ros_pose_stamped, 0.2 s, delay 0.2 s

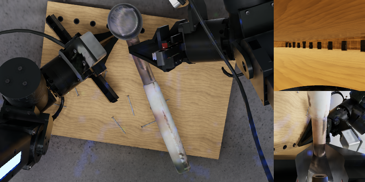R 409 28 102, -8 88 -47, -16 46 88, 20. L 434 64 40, 56 -75 -35, 80 60 0, 1. Camera 428 4 708, -14 5 -99, -2 -100 -5
right_pose: {position: {x: 0.4086, y: 0.0279, z: 0.1021}, orientation: {x: -0.088, y: 0.853, z: 0.514, w: 0.008}}
right_gripper: {position: 0.0200}
left_pose: {position: {x: 0.4340, y: 0.0644, z: 0.0401}, orientation: {x: 0.369, y: 0.735, z: -0.257, w: 0.508}}
left_gripper: {position: 0.0007}

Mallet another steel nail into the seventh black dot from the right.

right_pose: {position: {x: 0.4085, y: 0.0257, z: 0.0902}, orientation: {x: -0.083, y: 0.859, z: 0.504, w: 0.006}}
right_gripper: {position: 0.0000}
left_pose: {position: {x: 0.4335, y: 0.0657, z: 0.0400}, orientation: {x: 0.368, y: 0.736, z: -0.258, w: 0.506}}
left_gripper: {position: 0.0081}
